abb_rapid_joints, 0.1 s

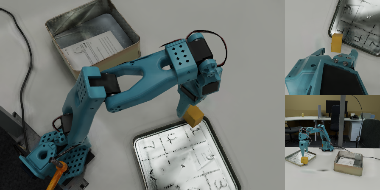R joints 30 27 -35 88 -154, 219 -141 88, 14 -10 -98, -98 15 -16, 50. Camera -10 -207 534, 34 30 -89, 66 -75 0
MoveAbsJ [30.3,26.7,-34.8,87.7,-153.8], vmax, fine, tool0;
g_MoveTo 50.4;

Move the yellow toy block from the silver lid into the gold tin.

MoveAbsJ [30.3,26.9,-35.0,87.7,-153.8], vmax, fine, tool0;
g_MoveTo 51.6;
